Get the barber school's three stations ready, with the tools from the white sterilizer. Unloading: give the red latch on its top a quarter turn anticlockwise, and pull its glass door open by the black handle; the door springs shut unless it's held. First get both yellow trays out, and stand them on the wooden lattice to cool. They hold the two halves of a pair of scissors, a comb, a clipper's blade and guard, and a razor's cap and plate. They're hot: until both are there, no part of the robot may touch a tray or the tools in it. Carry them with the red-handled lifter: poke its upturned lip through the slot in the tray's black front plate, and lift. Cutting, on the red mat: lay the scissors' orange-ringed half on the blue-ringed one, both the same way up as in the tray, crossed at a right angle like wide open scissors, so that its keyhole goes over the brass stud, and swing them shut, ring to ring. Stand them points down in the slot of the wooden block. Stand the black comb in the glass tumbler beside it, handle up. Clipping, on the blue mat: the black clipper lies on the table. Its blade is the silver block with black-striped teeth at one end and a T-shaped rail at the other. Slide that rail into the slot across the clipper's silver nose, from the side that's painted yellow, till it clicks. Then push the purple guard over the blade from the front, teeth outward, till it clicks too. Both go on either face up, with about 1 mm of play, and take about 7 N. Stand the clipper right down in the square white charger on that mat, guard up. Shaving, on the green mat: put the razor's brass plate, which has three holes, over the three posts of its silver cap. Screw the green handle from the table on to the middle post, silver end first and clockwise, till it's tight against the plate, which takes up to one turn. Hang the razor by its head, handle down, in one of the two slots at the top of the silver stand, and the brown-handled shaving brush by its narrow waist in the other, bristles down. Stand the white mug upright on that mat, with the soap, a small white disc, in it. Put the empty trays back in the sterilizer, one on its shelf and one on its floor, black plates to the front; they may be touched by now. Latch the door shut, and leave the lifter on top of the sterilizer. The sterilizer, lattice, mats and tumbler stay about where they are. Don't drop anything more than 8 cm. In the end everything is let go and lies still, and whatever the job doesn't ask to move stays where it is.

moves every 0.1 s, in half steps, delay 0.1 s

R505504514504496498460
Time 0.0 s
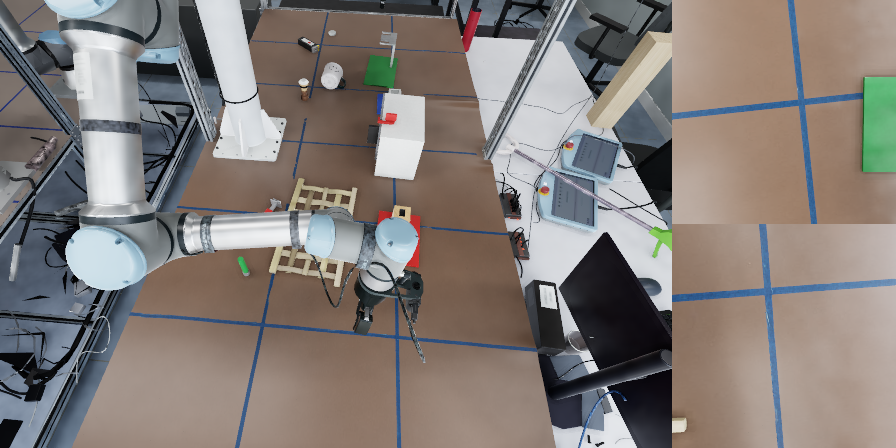C555 R514701329484598492484490402087 L563699736495600501481500402087

R511510527508492495460
R522522566517480490460
R532534601527470485490
R538548643536458478460
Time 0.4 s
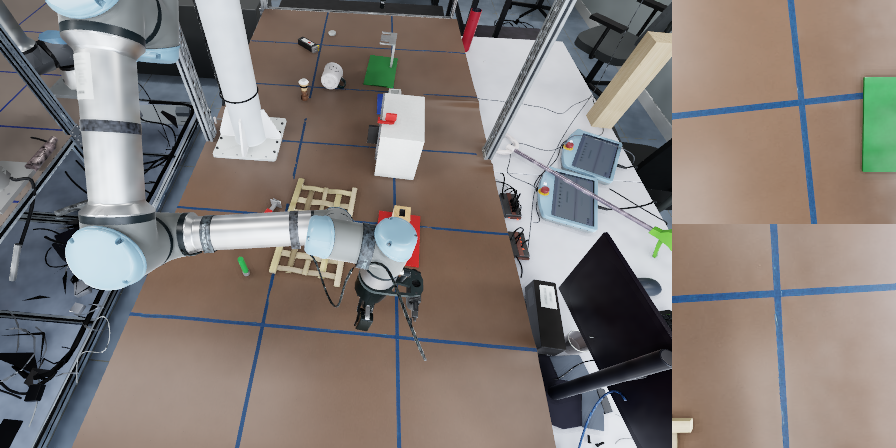C555 R515702332486599495487493401070 L563699736495600501481500402087

R537558673546448474473
R518562693549442467487
R497564703551438463489
R468560696549440461495
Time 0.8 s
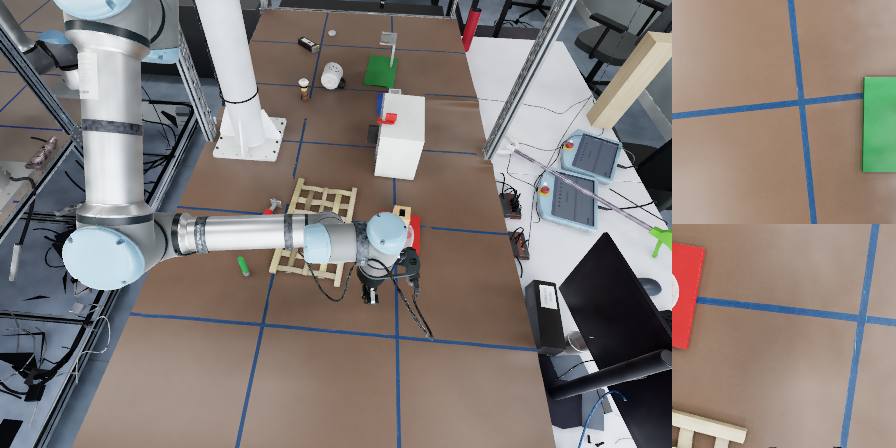C555 R520709351497599510507510401038 L563699736495600501481500402087

R448556688545442462500
R426550676540446460500
R411546665538450460500
R393544661536452456500
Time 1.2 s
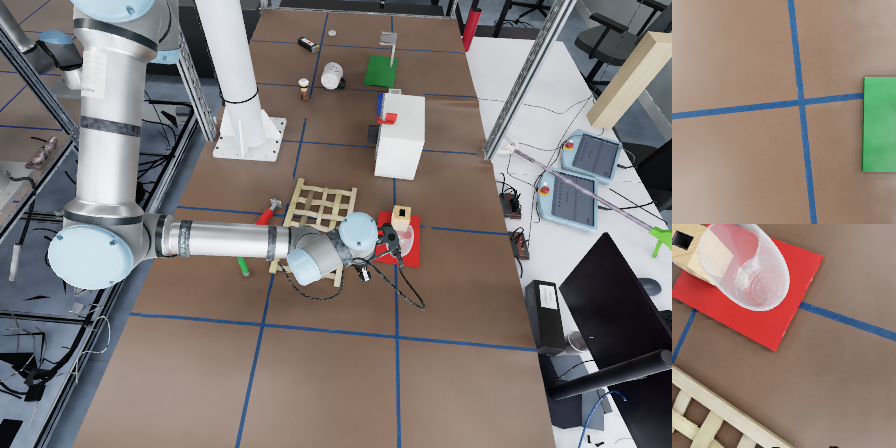C555 R516716373508595529534524409036 L563699736495600501481500402087

R381544660536452454500
R364542658535454450500
R354540658533454449500
R340536652531458449500
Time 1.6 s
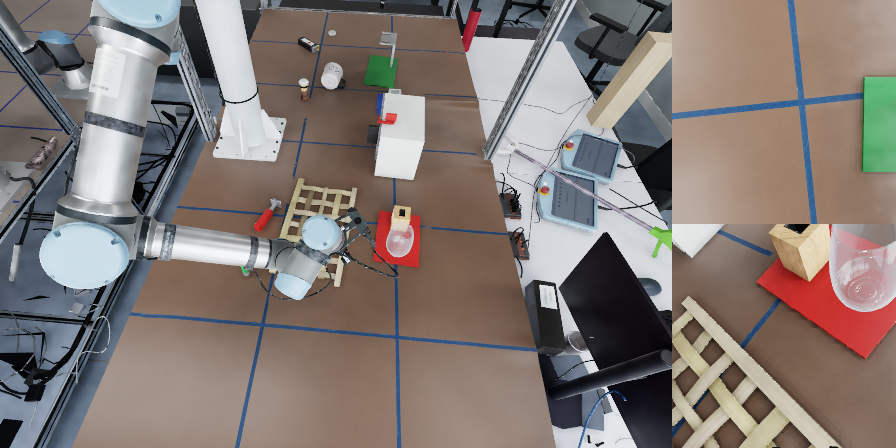C555 R502722393518588544556527422036 L563699736495600501481500402087

R331532645531460449500
R324524633528466451500
R319520624526468451500
R324514609524474456500
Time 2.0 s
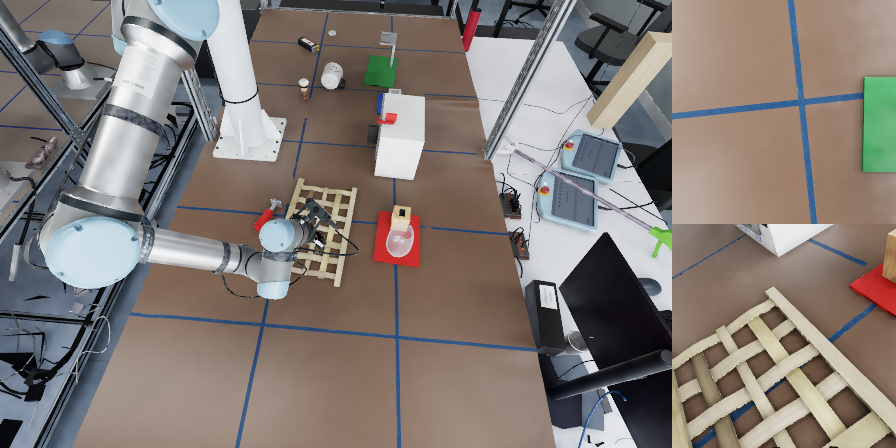C555 R483728411527577558574521437036 L563699736495600501481500402087

R329512599520476458500
R335510586518480460500
R341508579517480462500
R356508568513484469500
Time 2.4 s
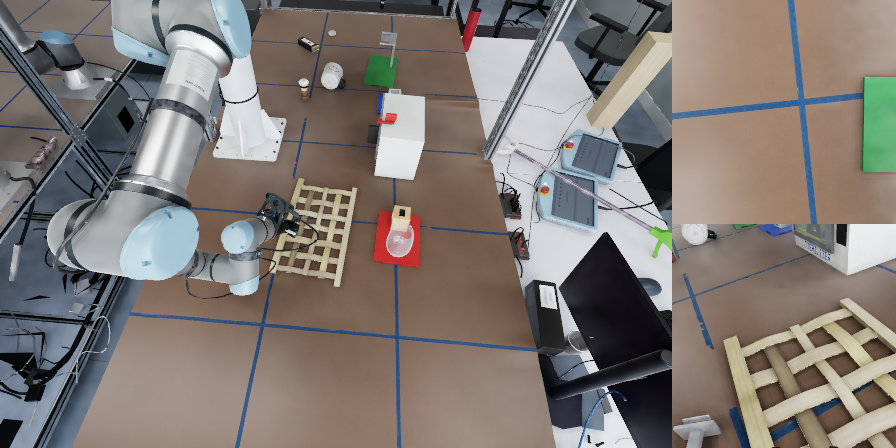C555 R459730425534564569585510448036 L563699736495600501481500402087

R371508556511486473500
R396508542508490477500
R415508532506492481500
R438506524505494487500
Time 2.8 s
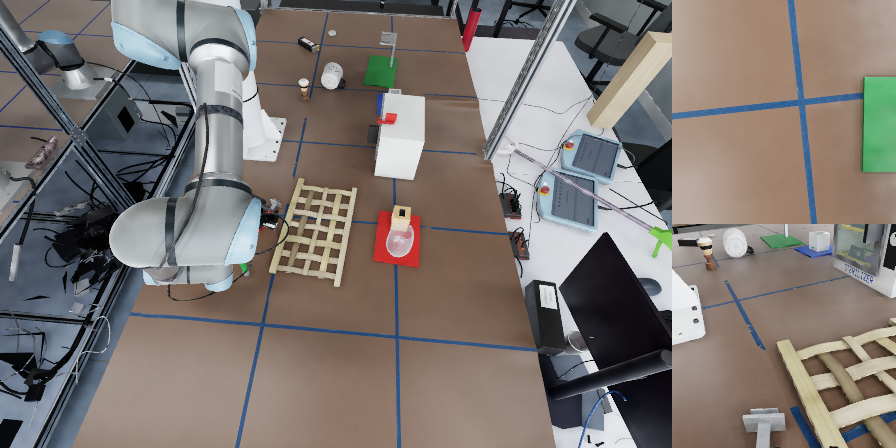C555 R444731432537557573589503454036 L563699736495600501481500402087

R456506518503496492500
R469504513501498494500
R479502510
R487502507
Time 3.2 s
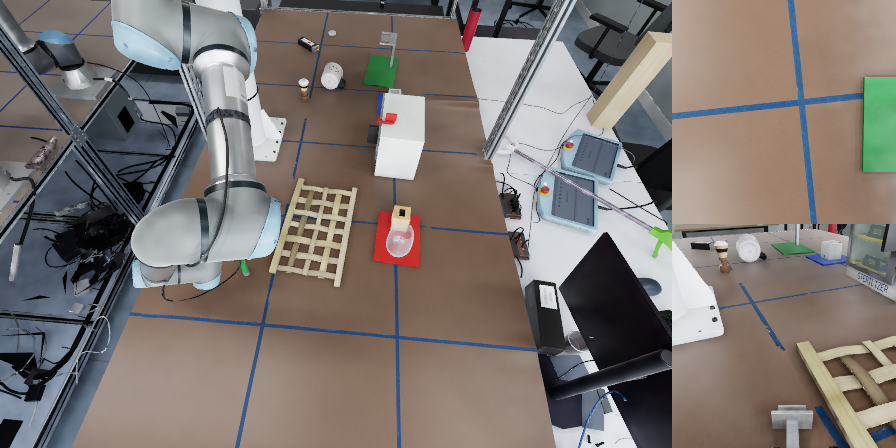C555 R439732434538555575589500455036 L563699736495600501481500402087

R492500505
R496500502
hold
hold
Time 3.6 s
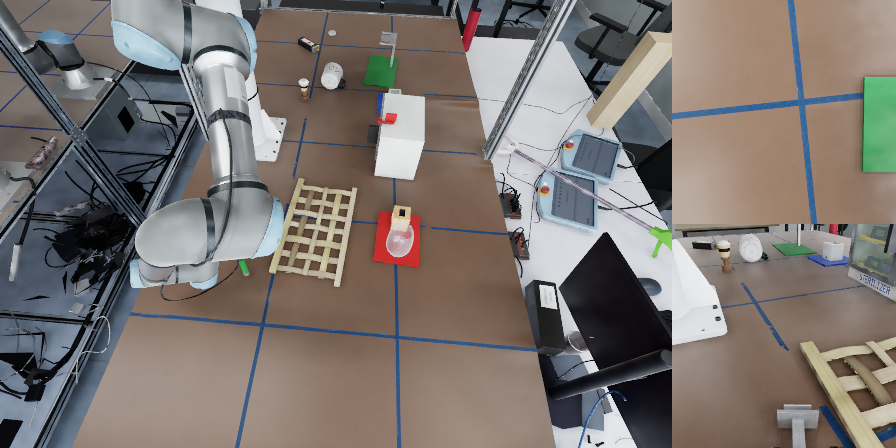C555 R438732434538555575589499455036 L563699736495600501481500402087

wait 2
R498516500
R498530498
R501556506
R505578512
R510576523
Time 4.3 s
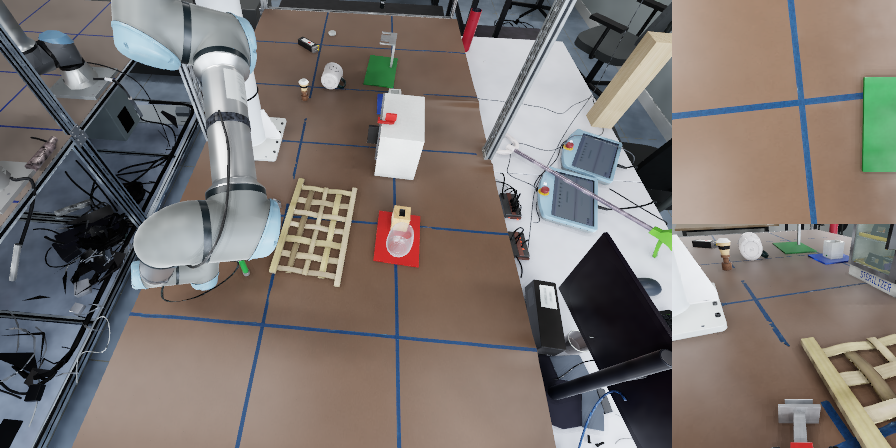C555 R438735434538554575589499455036 L563699736495600501481500402087

R515568531
R517552531
R515536527
R512526521
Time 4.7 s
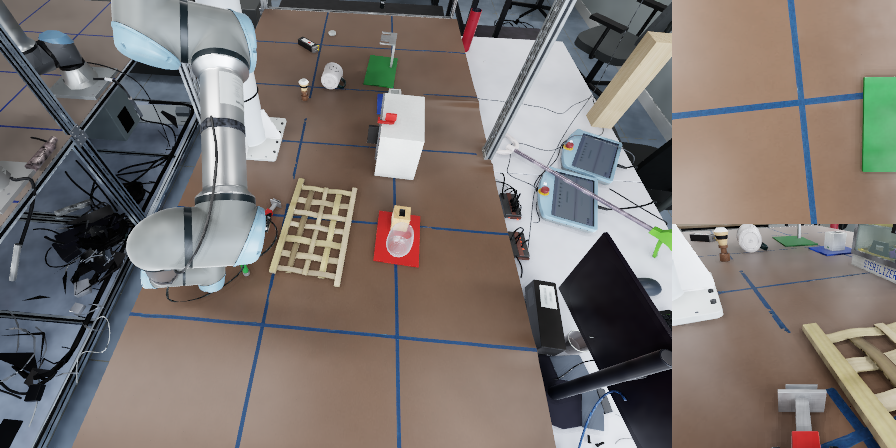C555 R439743437538554575589499455036 L563699736495600501481500402087

R509518515
R507512509
R505506506
R502504504
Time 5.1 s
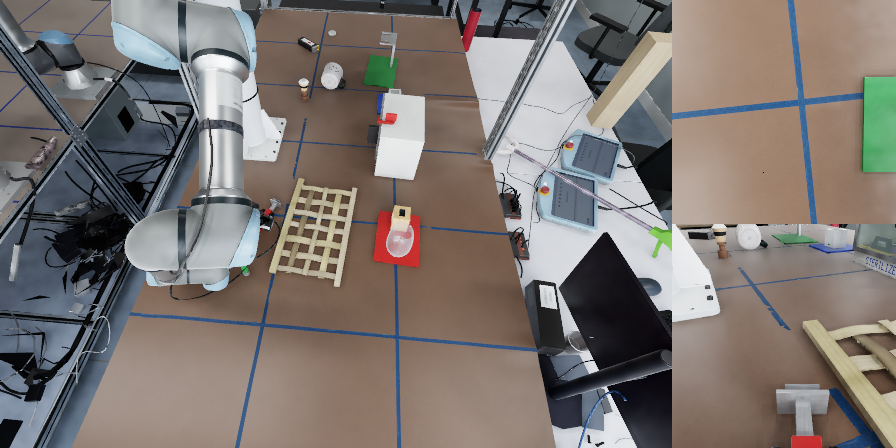C555 R440746440538554575589499455036 L563699736495600501481500402087

hold
hold
hold
hold
R500500500500498500464
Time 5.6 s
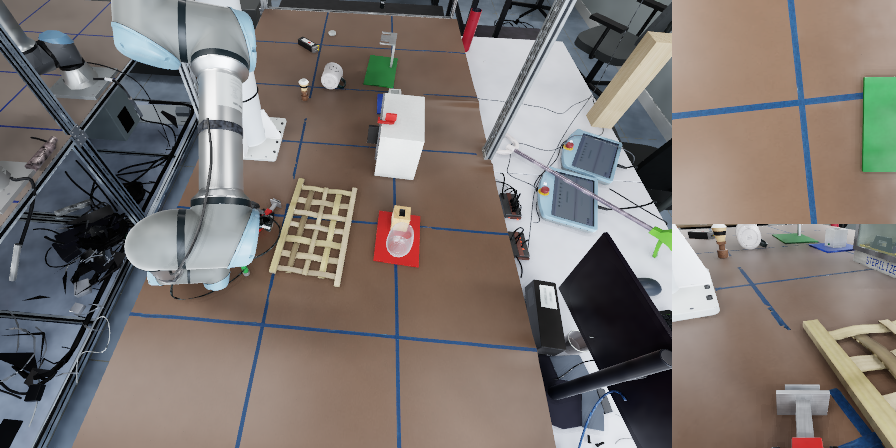C555 R440746440538554575589499455036 L563699736495600501481500402087

R500500500500498500464
R500500500500498500464
hold
R500500500500500500475
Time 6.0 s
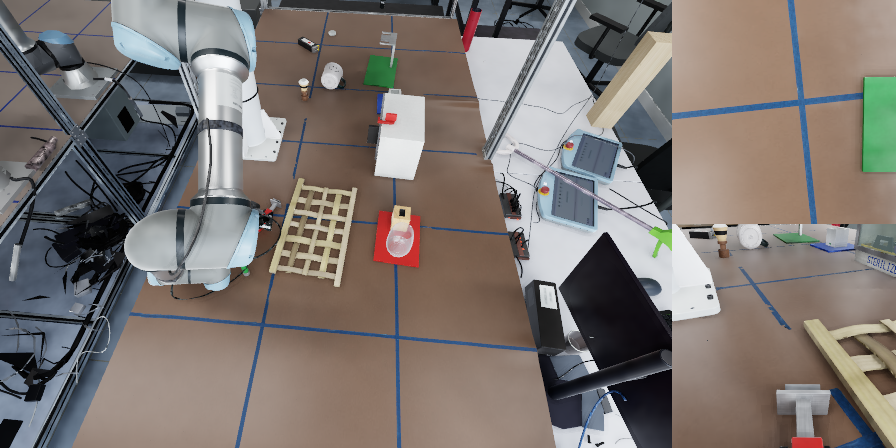C555 R440746440538554575590500456021 L563699736495600501481500402087

R500500500500500500479
R500500500500500500479
R500500500500500500479 L499498486500500500460
L497498470500500498460
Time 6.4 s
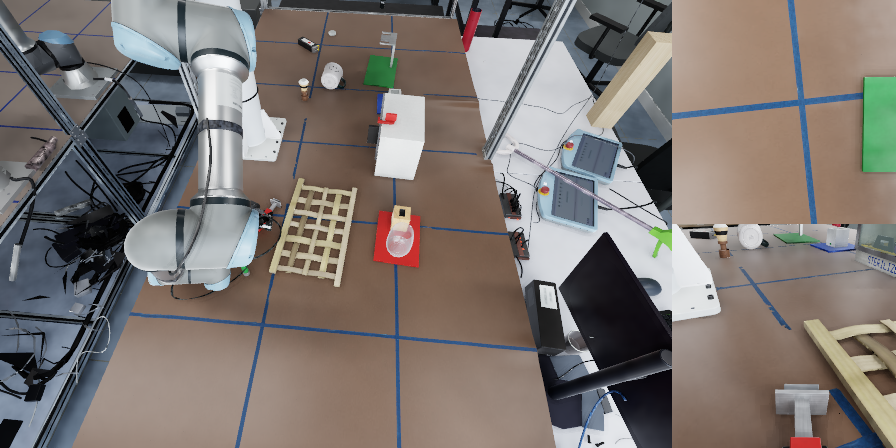C555 R440746440537554575590500456021 L563699736495600501481500402087

L493492428500500498460
L490490392500500496490
L486484351499500494462
L483482321499498492476
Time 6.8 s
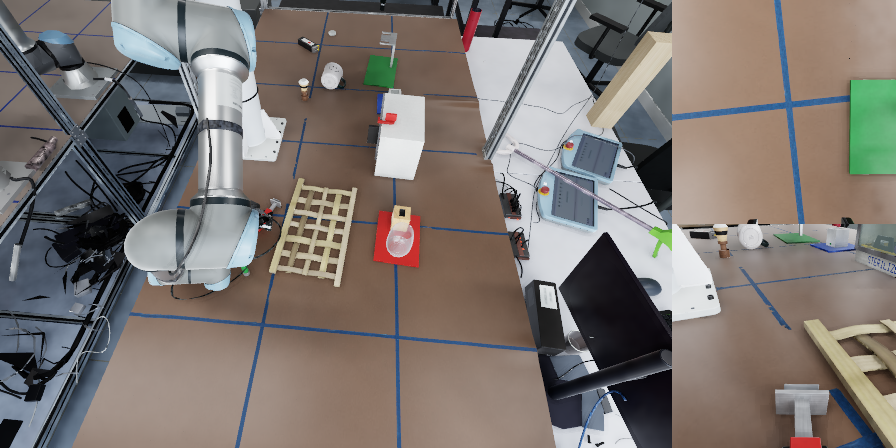C555 R440746440537554575590500456021 L562698729496600501481500402053

L481480299499498492488
L480478287497498492488
L477478281497500492500
L477476277497500492500
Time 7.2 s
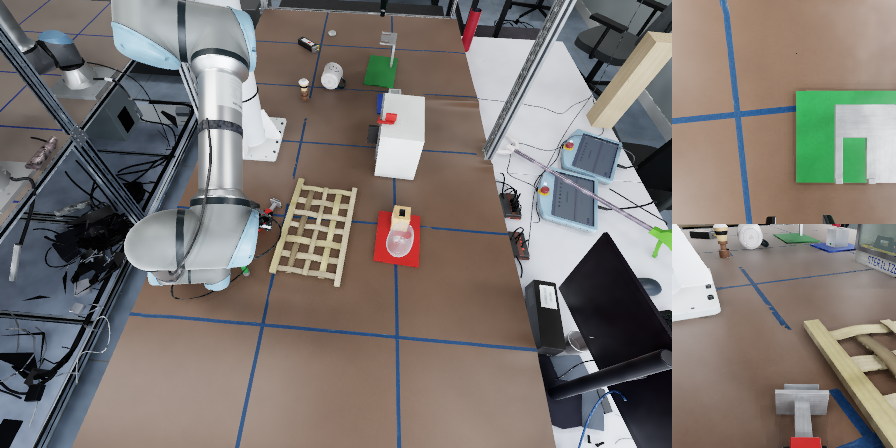C555 R440746440537554575590500456021 L560696706499600501482500402035

L479476275497500490500
L479476275497500490500
L479476275499498490500
L479476275499498490500
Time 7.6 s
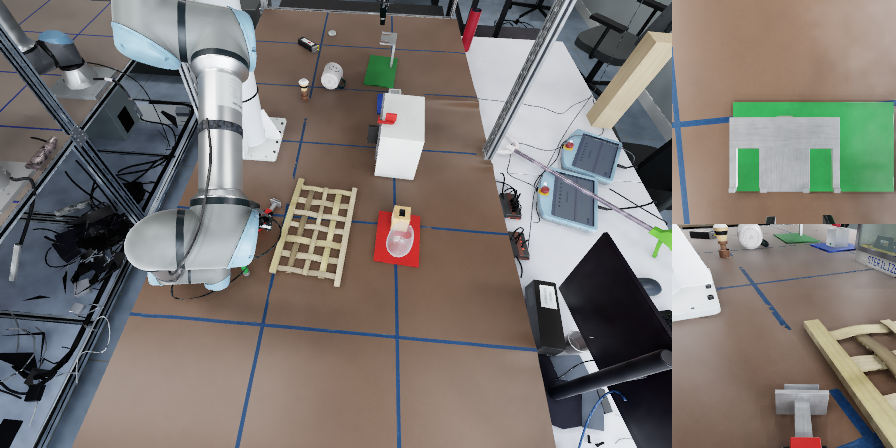C555 R440746440537554575590500456021 L558693679502600500482500402035

L479476275499498490500
L478476273497500492500
L479476275497500492500
L479476275497500492500
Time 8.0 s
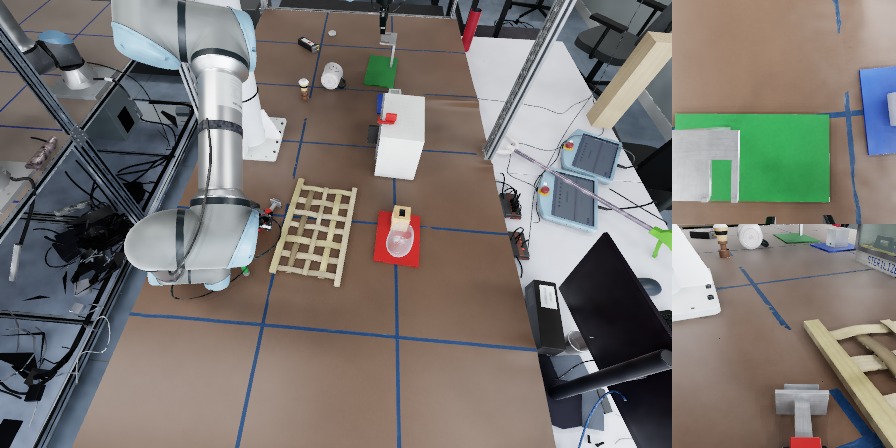C555 R440746440537554575590500456021 L556691652506600499482500402035

L479474275497500490500
L477474275497498490500
L476474273497498490500
L476474273497498490500
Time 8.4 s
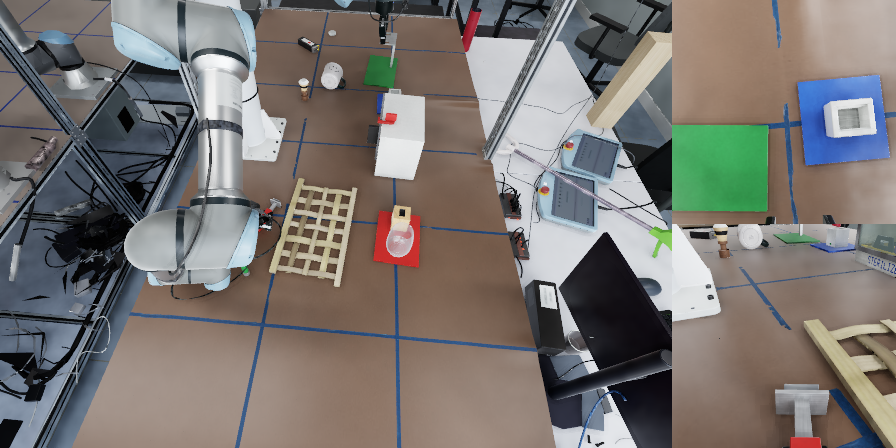C555 R440746440537554575590500456021 L553688626510600498482500402035

L476476273499498492500
L479476275499500492500
L479476275499500492500
L479476275499500492500
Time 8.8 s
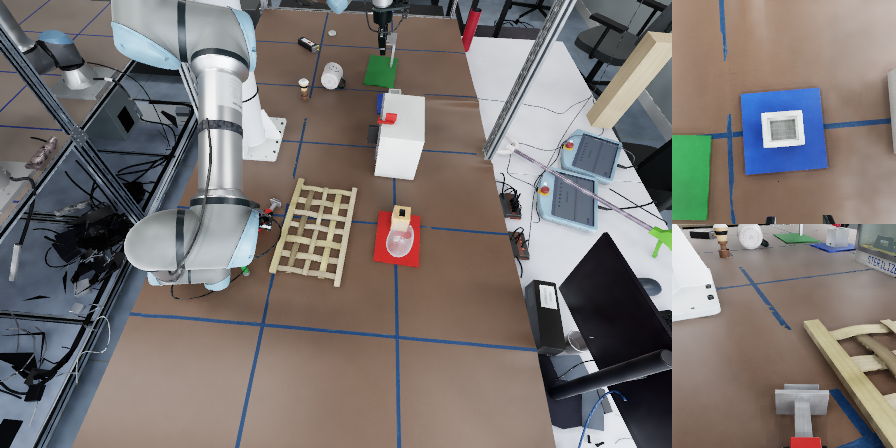C555 R440746440537554575590500456021 L551685599513599498483500401035

L479476275497500490500
L479476275497498490500
L479476275497498490500
L477476275497498492500
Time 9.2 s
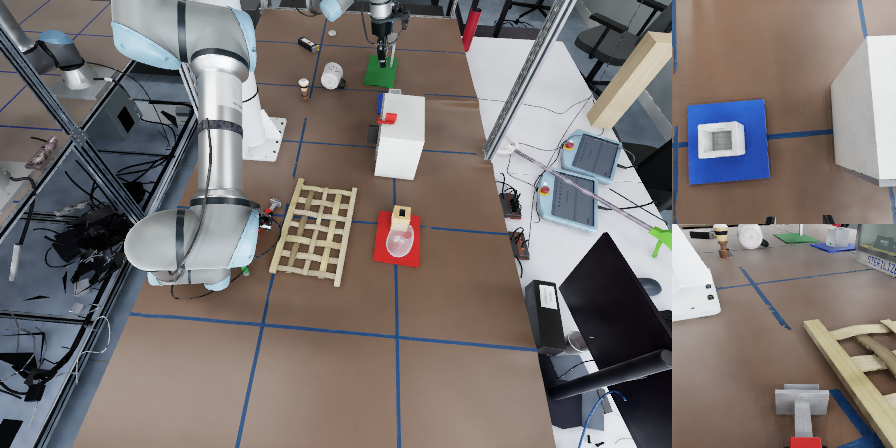C555 R440746440537554575590500456021 L548683572517598497483500401035

L477474275499498492500
L477474275499498492500
L477474283499500492500
L478476291497500492500
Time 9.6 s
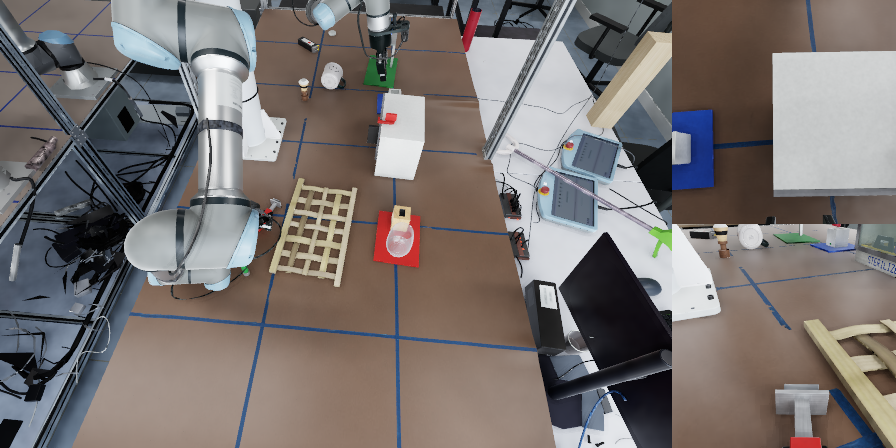C555 R440746440537554575590500456021 L546680545521598497484500401035

L483478317497500492500
L485482341497500494500
L488484375
L491488400500500496500
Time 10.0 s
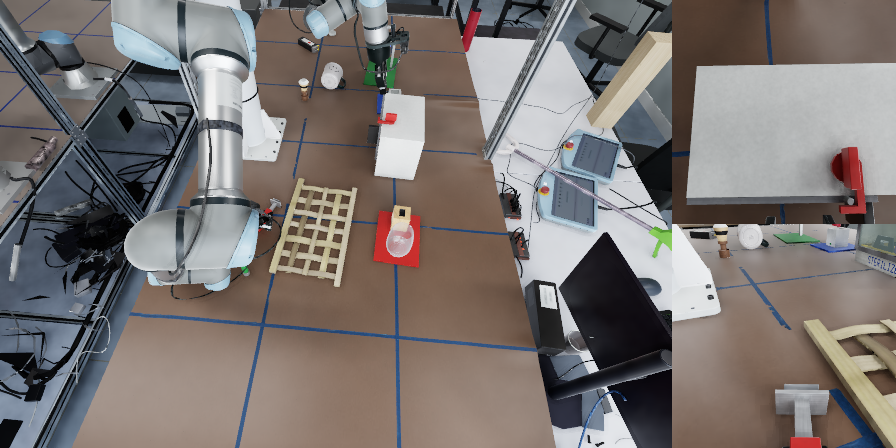C555 R440746440537554575590500456021 L544678523523597496484500401035

L493490428
L495492446
L496494462
L497496472
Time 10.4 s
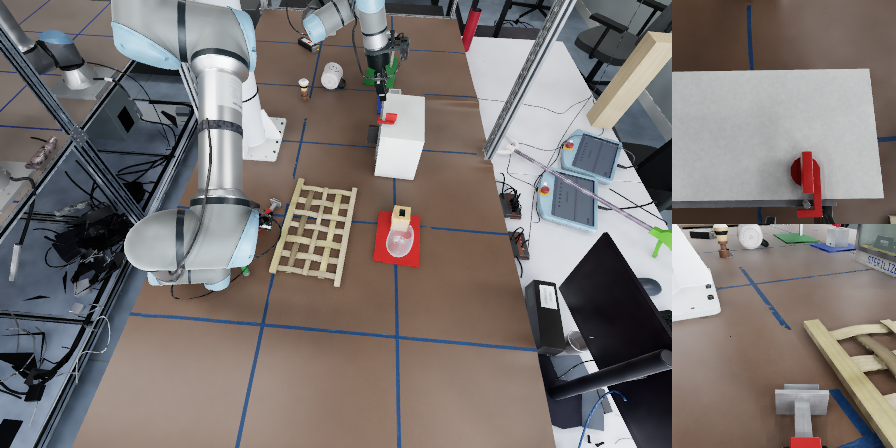C555 R440746440537554575590500456021 L543677513525597496484500401035

L498496482
L499498488
L497498492
L498498496
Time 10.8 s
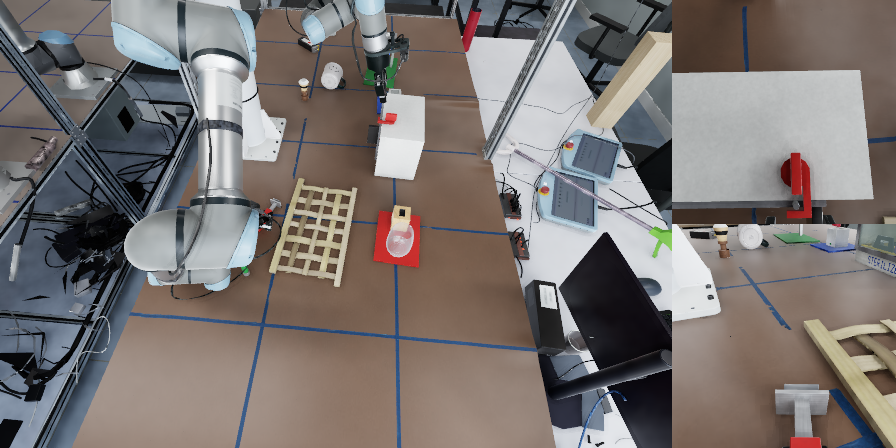C555 R440746440537554575590500456021 L543677511525597496484500401035

L500498496
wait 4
L508508497
L516518496498498498500
L531546493
L545572492
L548588495
